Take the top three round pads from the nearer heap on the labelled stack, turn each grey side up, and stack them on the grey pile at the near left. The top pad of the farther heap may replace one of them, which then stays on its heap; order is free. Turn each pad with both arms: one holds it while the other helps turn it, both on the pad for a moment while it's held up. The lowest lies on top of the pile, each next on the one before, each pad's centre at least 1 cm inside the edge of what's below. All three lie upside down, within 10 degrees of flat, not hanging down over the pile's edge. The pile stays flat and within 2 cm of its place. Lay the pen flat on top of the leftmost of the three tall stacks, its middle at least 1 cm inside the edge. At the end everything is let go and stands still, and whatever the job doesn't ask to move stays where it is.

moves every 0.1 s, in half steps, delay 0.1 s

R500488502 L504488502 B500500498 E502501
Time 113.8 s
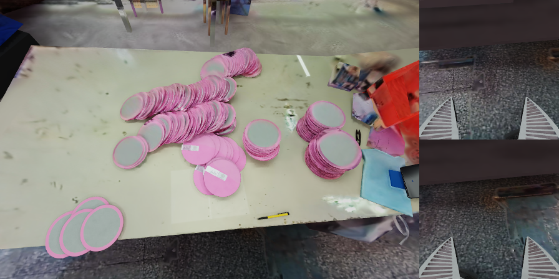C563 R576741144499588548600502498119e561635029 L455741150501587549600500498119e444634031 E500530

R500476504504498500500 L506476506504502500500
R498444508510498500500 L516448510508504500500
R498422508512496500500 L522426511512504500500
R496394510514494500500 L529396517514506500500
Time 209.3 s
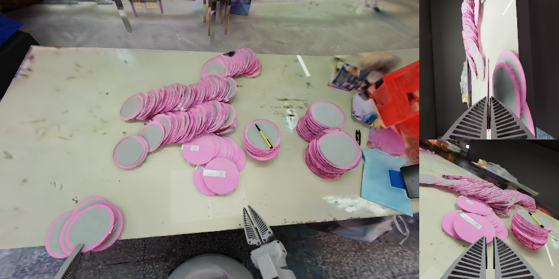C563 R536659261475539588583462541012e613617123 L389676232506528596498596472002e384586095 E500530

L495502507
L495498503
L496498501
L498498502
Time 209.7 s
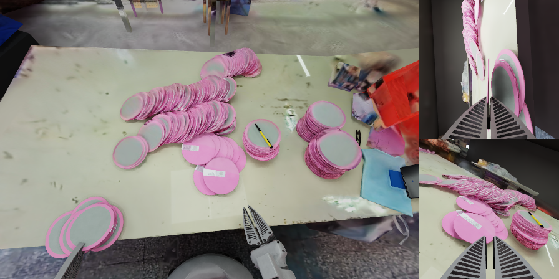C563 R536659261475539588583462541012e613617123 L389676233505527596498596473002e385588096 E500530

L498498502
L498498502
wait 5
L498504502498500500500
L498508502496500501500
L498516500490500501514
L498522500484500500508
L498526498482500501512
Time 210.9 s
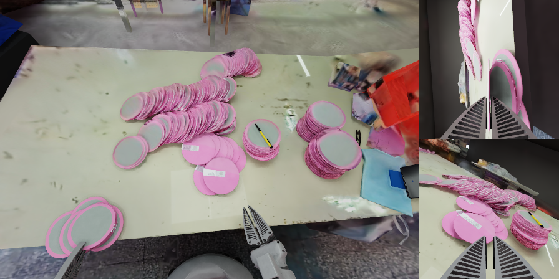C563 R536659261475539588583462541012e613617123 L389678233506532595498595469009e384587096 E500530

L498526498482500501507
L497520490484498500505
L496512483488498500500e498486488
L499512467486498500500e499480476
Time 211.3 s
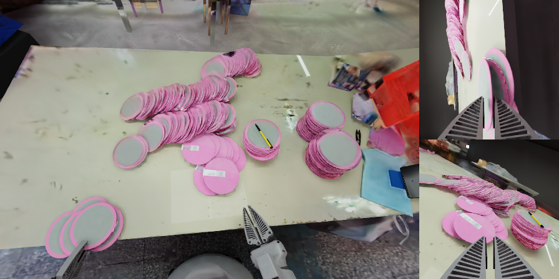C563 R536659261475539588583462541012e613617123 L388682233505542591497591458017e383582097 E500530

L499512453482500501500
L501514450482500499500
L503516452482500499500
L503500464488500498500e505486464
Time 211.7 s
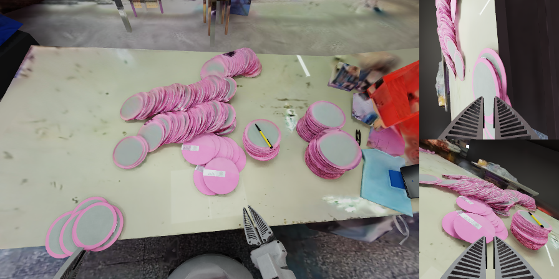C563 R536659261475539588583462541012e613617123 L387681227505550586495587450017e383577093 E500530

L503484476492498499500e508490461
L508464483
L508452489
L504462486
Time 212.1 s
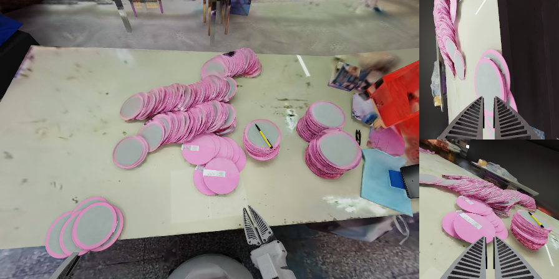C563 R536659261475539588583462541012e613617123 L387674225504553585495585447017e383573086 E500530

L506472487
L507486491
L507498493
L507502495
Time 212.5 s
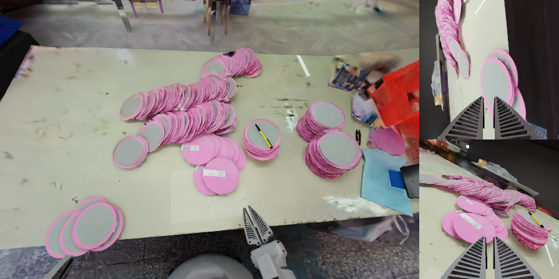C563 R536659261475539588583462541012e613617123 L387669223503554584495584446017e384571082 E500530

L507502497
L505502497
L502502498
L504504499
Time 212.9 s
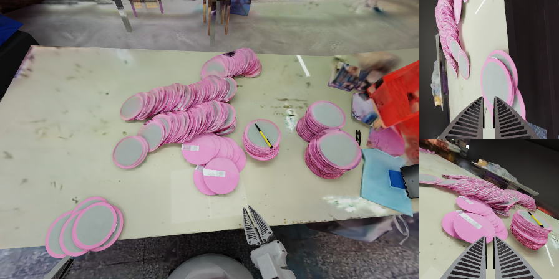C563 R536659261475539588583462541012e613617123 L387668223504554584495584446017e384570082 E500530

L502502498
hold
hold
hold
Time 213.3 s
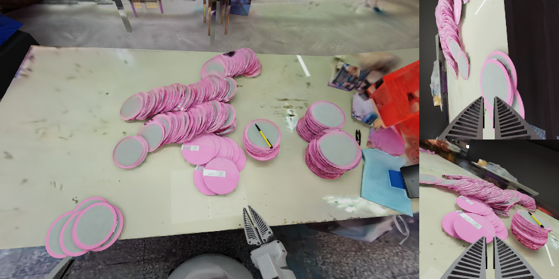C563 R536659261475539588583462541012e613617123 L388669223504554584496584446017e384570082 E500530

hold
hold
hold
hold
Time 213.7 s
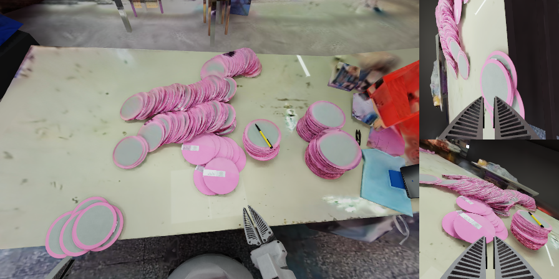C563 R536659261475539588583462541012e613617123 L388669223504554584496584446017e384570082 E500530

hold
hold
hold
hold
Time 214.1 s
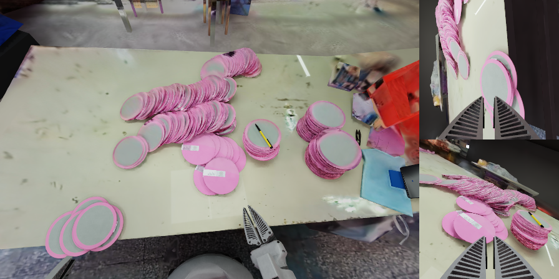C563 R536659261475539588583462541012e613617123 L388669223504554584496584446017e384570082 E500530

hold
hold
hold
hold
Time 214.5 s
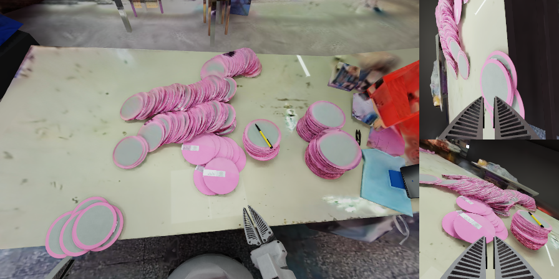C563 R536659261475539588583462541012e613617123 L388669223504554584496584446017e384570082 E500530

done
